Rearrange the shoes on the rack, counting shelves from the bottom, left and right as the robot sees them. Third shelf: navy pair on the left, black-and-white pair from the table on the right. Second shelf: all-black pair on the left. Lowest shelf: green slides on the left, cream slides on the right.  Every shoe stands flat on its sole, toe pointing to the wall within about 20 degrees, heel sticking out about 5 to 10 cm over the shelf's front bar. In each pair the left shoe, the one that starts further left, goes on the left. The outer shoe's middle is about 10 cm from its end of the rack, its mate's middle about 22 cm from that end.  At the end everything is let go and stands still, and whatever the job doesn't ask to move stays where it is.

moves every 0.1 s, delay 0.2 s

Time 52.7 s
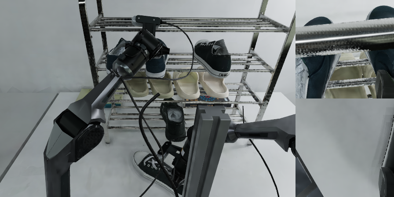C534 R517653352475596493546519587015 L495560425501537593599510495012

R500500499511507512500 L496500499497499502500
R499500500514509516500 L496500499496499503500
R497499502517511519500 L497500500496499503500
R495497504518513521500 L498499500497499503500
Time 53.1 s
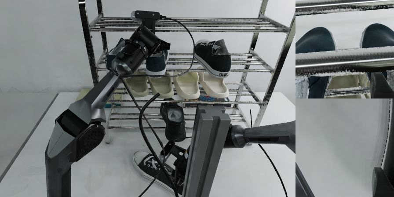C534 R517652352465594504548514587022 L496556425503534594600508494018

R491494506517512523500 L498499495497500503500
R489492507515510525500 L497500490497500503500
R490491508514507523500 L496503483497500503500
R490490506510505523500 L496503476496500502500
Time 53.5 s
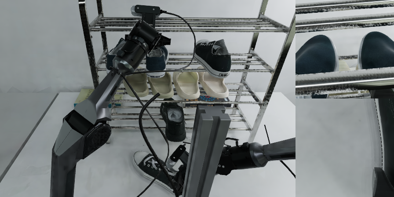C534 R514652353446580528556509582022 L496552425503533594599508494018

R492492502508502519500 L495499466497502500500
R494496500507500515500 L494496461498505499500
R497501500504500509500 L494498456499511497540
R498503499502500506500 L496500453500516495540
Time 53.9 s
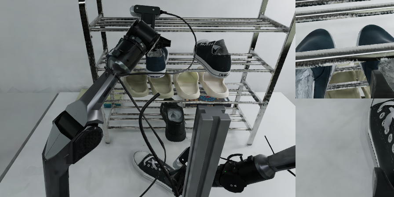C534 R511648356431559542559512580022 L495552418505535594599509491018

R499504498 L499511455500519493540
R500505497 L501520458499519493540
R501506496 L502535466499519494529
R502507496 L501546472499518495512
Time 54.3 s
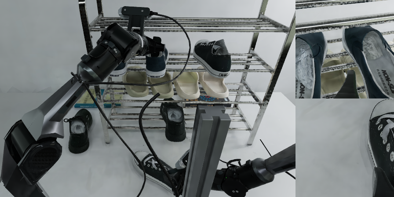C534 R510647357427551545559513580022 L494550403524532592597501474073

R502507496 L500557481501516495500
R501506496 L500563487502515495500
R501504498499500499478 L496565497503510495500
R501502499500500500478 L493565505505505495500
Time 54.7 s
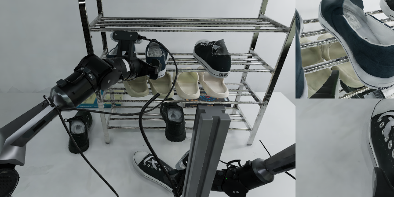C534 R511648356427552545558513580022 L493565395544529585589494456093

R500501500500500500492 L489558517506497496500
L487552525507491497500
L491538527506487498500
L492533523502485502500
